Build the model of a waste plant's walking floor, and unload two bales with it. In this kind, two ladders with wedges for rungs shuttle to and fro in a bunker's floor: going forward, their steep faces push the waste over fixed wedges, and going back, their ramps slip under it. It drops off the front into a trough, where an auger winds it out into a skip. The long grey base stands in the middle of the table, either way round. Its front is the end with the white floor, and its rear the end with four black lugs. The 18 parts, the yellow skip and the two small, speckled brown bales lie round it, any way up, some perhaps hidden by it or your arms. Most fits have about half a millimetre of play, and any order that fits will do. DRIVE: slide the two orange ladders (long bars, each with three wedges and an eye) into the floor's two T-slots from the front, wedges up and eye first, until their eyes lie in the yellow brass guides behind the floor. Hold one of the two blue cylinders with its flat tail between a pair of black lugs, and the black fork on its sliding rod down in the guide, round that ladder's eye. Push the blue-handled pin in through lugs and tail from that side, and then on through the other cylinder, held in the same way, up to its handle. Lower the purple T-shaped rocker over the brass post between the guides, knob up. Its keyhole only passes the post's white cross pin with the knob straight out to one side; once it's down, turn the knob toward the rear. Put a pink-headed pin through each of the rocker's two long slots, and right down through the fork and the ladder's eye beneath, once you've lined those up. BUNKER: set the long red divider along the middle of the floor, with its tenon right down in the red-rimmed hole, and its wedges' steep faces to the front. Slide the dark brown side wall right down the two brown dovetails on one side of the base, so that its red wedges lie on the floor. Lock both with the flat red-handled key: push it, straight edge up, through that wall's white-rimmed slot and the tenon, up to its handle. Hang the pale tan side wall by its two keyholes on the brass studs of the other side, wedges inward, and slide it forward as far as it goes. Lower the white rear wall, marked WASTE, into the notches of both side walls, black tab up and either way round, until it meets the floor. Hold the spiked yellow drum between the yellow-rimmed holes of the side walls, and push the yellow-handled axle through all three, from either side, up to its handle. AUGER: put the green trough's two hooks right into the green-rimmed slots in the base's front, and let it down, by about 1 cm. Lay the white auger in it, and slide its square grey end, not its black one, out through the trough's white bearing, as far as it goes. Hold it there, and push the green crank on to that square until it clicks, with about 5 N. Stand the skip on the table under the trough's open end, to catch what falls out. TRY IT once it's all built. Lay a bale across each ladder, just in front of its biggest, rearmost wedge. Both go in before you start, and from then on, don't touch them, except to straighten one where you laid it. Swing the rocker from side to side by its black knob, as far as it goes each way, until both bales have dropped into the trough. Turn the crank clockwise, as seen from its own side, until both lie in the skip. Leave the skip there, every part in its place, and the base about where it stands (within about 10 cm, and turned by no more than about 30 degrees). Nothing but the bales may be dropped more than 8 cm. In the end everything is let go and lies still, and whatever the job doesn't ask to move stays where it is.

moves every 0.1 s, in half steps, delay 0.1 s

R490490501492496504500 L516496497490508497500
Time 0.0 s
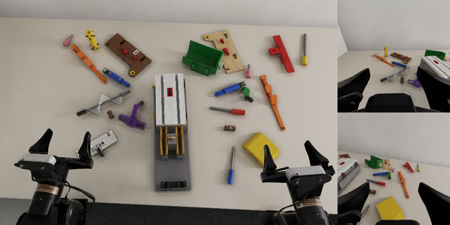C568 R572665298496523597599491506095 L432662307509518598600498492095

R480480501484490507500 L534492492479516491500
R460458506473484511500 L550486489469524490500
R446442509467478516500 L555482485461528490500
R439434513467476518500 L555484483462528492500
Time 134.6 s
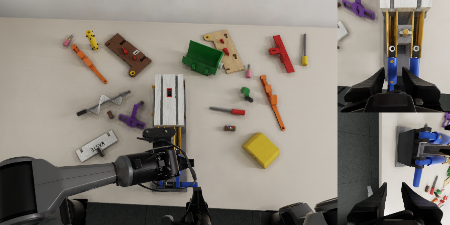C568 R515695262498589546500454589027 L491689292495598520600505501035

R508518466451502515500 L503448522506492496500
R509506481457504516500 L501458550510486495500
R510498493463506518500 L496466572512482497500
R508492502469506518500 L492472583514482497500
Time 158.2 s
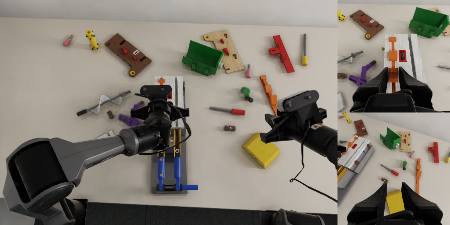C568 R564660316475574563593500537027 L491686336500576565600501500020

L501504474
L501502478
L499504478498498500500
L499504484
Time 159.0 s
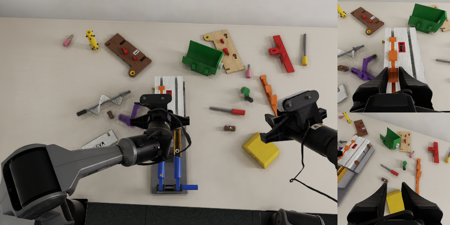C568 R564660316475574563593500537027 L491686330500576565600501500020

L499504484
L499502490
L500502494
L500502494
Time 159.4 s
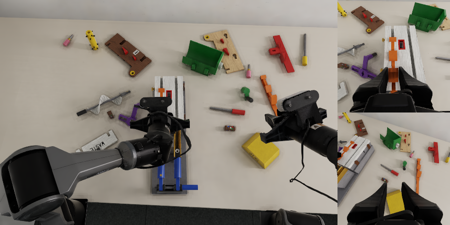C568 R564660316475574563593500537027 L491686329499576565600501500020

L500502494
L500502496
L500502496
hold
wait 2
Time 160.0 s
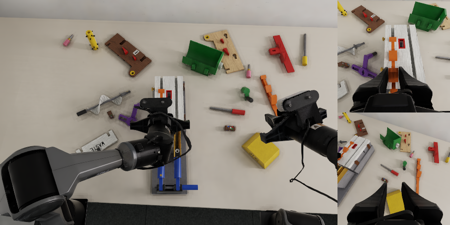C568 R564660316475574563593500537027 L491686328499576565600501500020

hold
L500502500500500500514
L500502500500500500514
L500502502500500500508
L496502504
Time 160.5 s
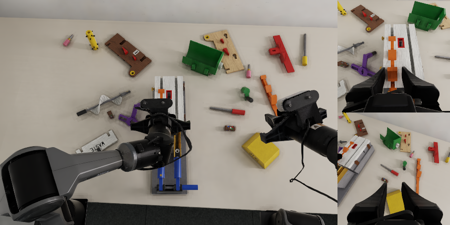C568 R564660316475574563593500537027 L491686327500576565600501500032

L496500504
L496500504
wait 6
R526514509498510494509 L500492492
R553526515495520488509 L499482484
R565532521493526486500 L499478482
R577534522495530484500 L497476478
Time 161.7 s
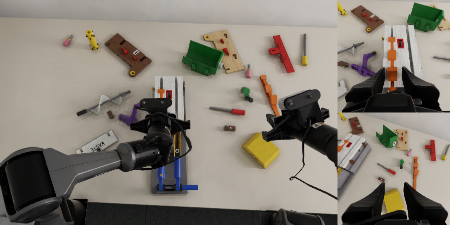C568 R568662317481576563595498532036 L491685327501576565600499500033

R583534522497532482500 L497474476
R579530520499530482500 L497474478
R581526522501528480500 L485476481496498504500
R585522522503528478500 L471476484492498506500
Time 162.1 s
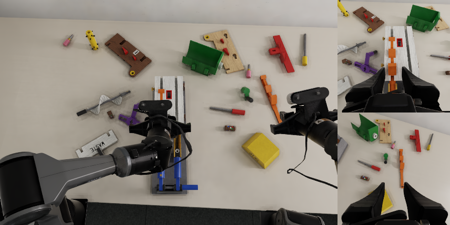C568 R580668320498579561598490517036 L491681324501576565600499500033

R583520522505528480500 L465478486490498509500
R583518526509526477500 L443484491485500511500
R586516527511524477500 L424492498479502513500
R586514529513522477500 L414496501475502515500
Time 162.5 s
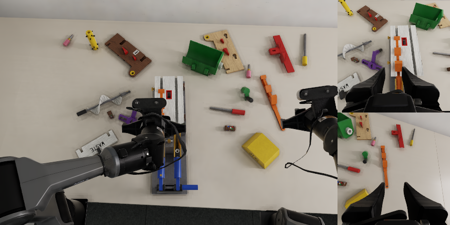C568 R593672324516577561597478503036 L486677322499580561600502499033

R572518540519512481500 L406504497471508514500
R557524551523502485500 L405506491468512510500
R547526558525496487500 L405506489468516506500
R532516542522496491500 L435506487478512503500
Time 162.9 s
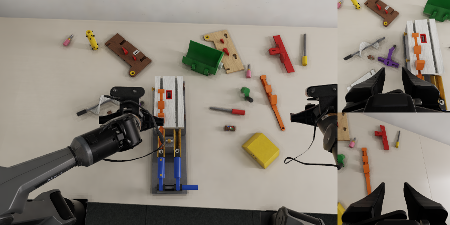C568 R605676330528570566594468494036 L470676323496588548600507496033

R512514531518494497500 L441500487484518495500
R493514520510488507500 L463500490490512495500
R473530521509480516500 L451494491491518490500
R463538522507476522500 L449492491491520486500
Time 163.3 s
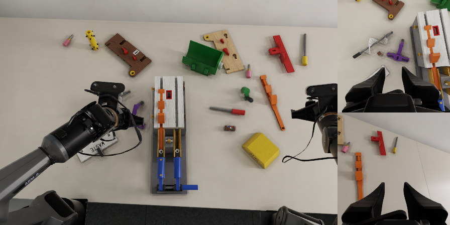C568 R607679335527564572594466494036 L460675322500591540599504489033

R445552519504472530500 L438480495501528484500
R435556513500472534500 L438468499513532479500
R446542507499480528500 L460474500515526483500
R448538501497482526500 L470472504519522489500
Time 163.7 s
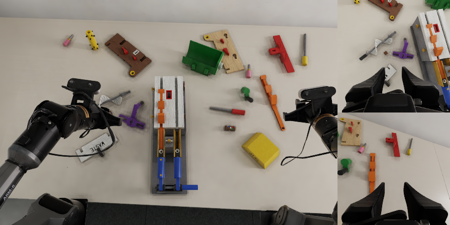C568 R600688338508566575598479508036 L449671322514590541597495477033

R452536499495484524500 L476472505522516493500
R452536499495486524500 L476472505524514495500
R460528498495488520500 L482478505520512495500
R470522504497492516500 L486480505518508497500
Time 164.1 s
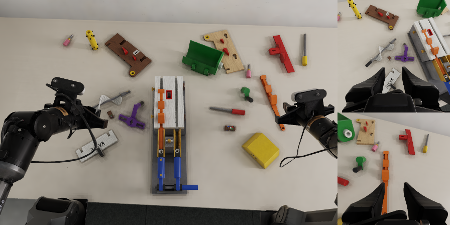C568 R593694338494568573598491516036 L445665323522584549594495468033

R478518507499494512500 L488484505516506497500
R483514513500496508500 L490484505514506499500
R485508517502496506500 L490486503514506499500
R487502519504496504500 L492488502512504499500
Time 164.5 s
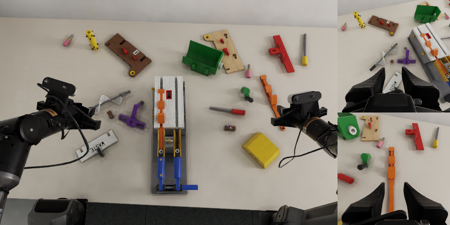C568 R591698338488570571598498518036 L442662323524579556593497464033

R487502519504496504500 L492490502512504499500
R487502519504496504500 L494490504512504499500
R489500519 L496492502510502499500
R491494515 L500496502
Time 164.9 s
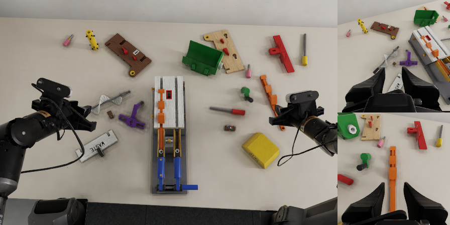C568 R590700339486570570598500519036 L440660324525576560592500461033

R491492513
R493490510
R493490510
R493490510
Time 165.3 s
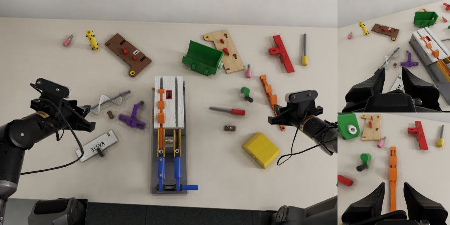C568 R589700340486570570598500519036 L440659324525575562592501461033

R493492510
R494492508
R496494504
hold
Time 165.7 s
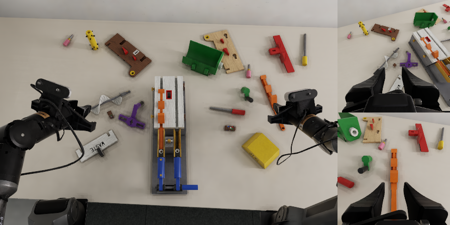C568 R589700341485568571598500520036 L440659324525574562592500462033

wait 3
R497508514
R495518526502498500500
R497516524
R497518522
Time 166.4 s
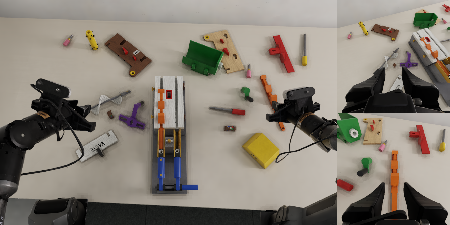C568 R588701343485568572598500521036 L440659324525574562592500462033

R495518520
R497514514
R497514512
R499512512
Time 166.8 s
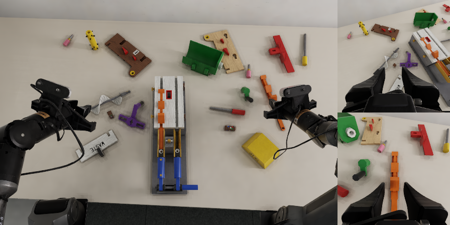C568 R587703346484568572598500521036 L440659324525574562592500462033

R497514514
R497514512
R497514512
R499514512
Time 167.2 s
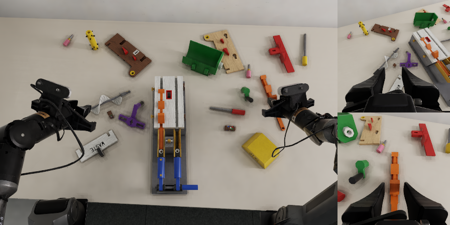C568 R587705349484568572598500521036 L440659324525574562592500462033

R499512510
R500508506
R500504502
hold
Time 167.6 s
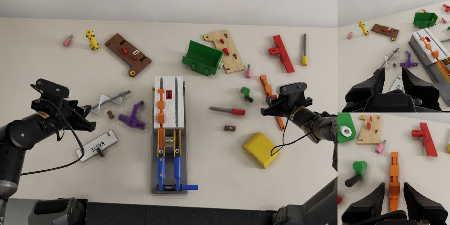C568 R587706350485568572598500521036 L440659324525574562592500462033

hold
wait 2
R500502498500500500472
R500502498500500500472
R498502498500500500485
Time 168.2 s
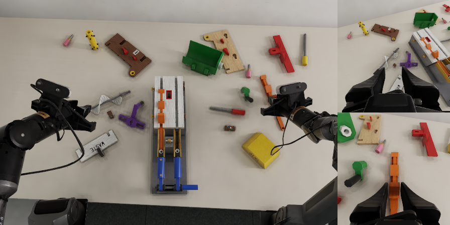C568 R587706350484568572598500521021 L440659324525574562592500462033

R500502498500500500489
R500502498500500500489
R498502498500500500489
hold
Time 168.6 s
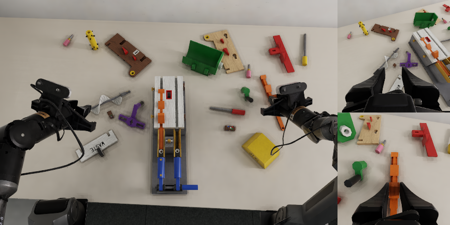C568 R587706350485568572598500521020 L440659324525574562592500462033

hold
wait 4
R500488498
R500474498
R500460500
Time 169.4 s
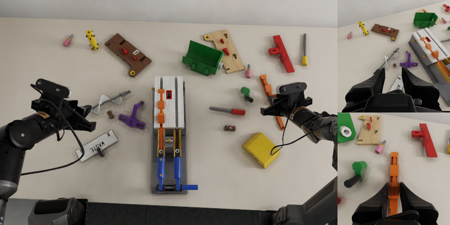C568 R587706350484567572598500521020 L440659324525574562592500462033

R502448502
R497442522502506498490
R492436542504510498490
R483434563506514498490
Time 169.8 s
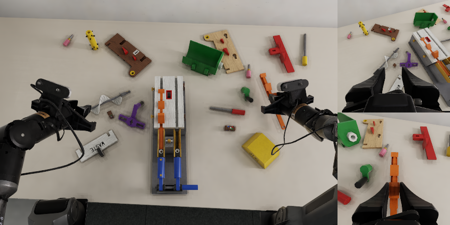C568 R585701351484568571598502521020 L440659324525574562592500462033

R478432573508516500490
R474436573508514500490
R470438574508514500490
R466440572508514502490
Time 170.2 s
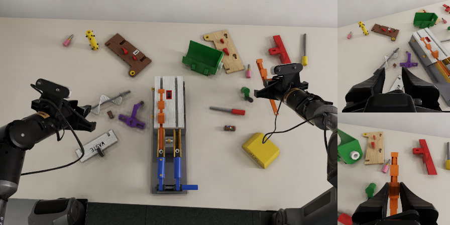C568 R579694361488567573599501515020 L440659324525574562592500462033

R462444572508514502490
R479460551506512502490
R474466547506512502490
R467464552506510502490
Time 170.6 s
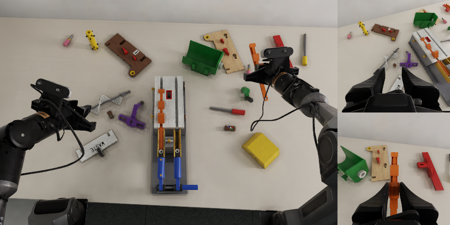C568 R572687370490564576599503511020 L440659324525574562592500462033

R455460560506510502490
R468464546506506500490
R464466542506506500490
R458468546506506500490
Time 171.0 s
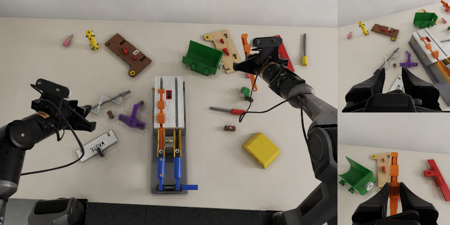C568 R564684378491563577600503509020 L440659324525574562592500462033

R447464553506508502490
R460468540506506502490
R458470536506506502490
R452470539504506502490
